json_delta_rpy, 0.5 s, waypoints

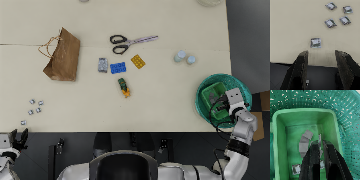R 263 -421 100, 62 2 -79, 34 -91 24, 3. L 122 428 36, 76 4 -65, 8 -100 2, 36. Camera 163 4 855, 17 -6 -98, 0 -100 6

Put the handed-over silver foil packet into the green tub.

{"right": {"position": {"x": -2.7, "y": -4.0, "z": -0.2}, "rotation": {"roll": -0.6, "pitch": 0.2, "yaw": -0.4}, "grip": 0.00}, "left": {"position": {"x": -2.9, "y": 6.7, "z": 3.4}, "rotation": {"roll": 0.8, "pitch": 0.3, "yaw": 0.9}}}
